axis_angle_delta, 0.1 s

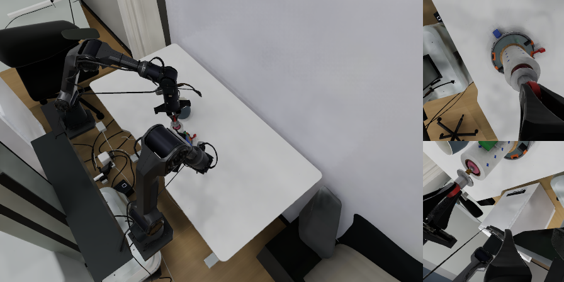R 211 -89 214, -10 83 -55, -65 -48 -59, 50. L 310 26 211, -2 1 -100, 94 -35 -2, 8. Camera -2 -611 1095, 34 43 -84, 78 -62 0

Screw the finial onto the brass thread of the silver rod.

right gripper: 5.1
left position: 0.3 -0.4 0.2; rotation: -0.29 -0.89 -0.34 1.4; gripper: 0.0
